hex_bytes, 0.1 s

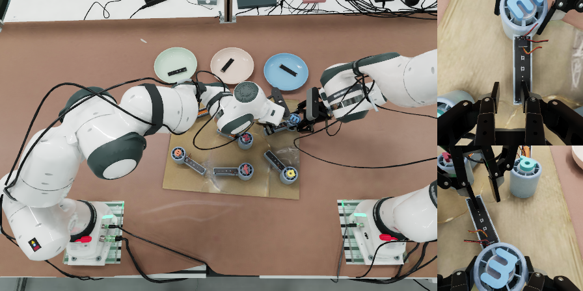R 279 999 460, -62 78 8, 11 -1 99, 60. L 179 984 441, 34 93 12, 32 1 -95, 31. Camera 1037, -3 94 34, 100 3 0

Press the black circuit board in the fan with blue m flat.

8067FE7F9800800800C7383E7FB751800800800A60
